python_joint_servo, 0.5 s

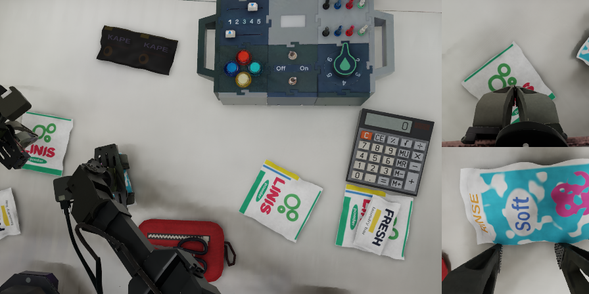R joints 55 50 -15 -2 55 -46, 293 132 24, 2 1 -100, 98 22 2, 52. L joints 13 21 26 -15 39 68, 381 340 74, 10 -14 -98, -71 -70 3, 0. Camera 297 -187 860, 9 13 -99, 4 -99 -13
right.servo_j([0.958, 0.868, -0.260, -0.036, 0.964, -0.800])
right.gripper.move(0.052)
left.servo_j([0.219, 0.358, 0.459, -0.266, 0.686, 1.188])
left.gripper.move(0.000)

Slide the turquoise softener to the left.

right.servo_j([1.018, 0.930, -0.492, -0.034, 1.104, -0.780])
